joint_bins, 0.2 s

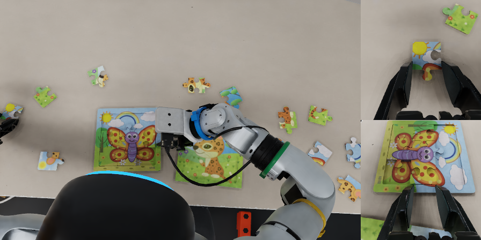R joints -57 -43 61 -5 33 25 47, 233 25 16, -12 74 -67, 99 16 0, 30. L joints -17 100 -71 15 -98 -13 -27, 227 381 11, 66 -11 -74, -14 -99 2, 39. Camera 64 -44 672, 31 4 -95, 14 -99 0

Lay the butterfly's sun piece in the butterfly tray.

128 128 128 129 128 127 129 93 129 134 128 123 126 128 127 109
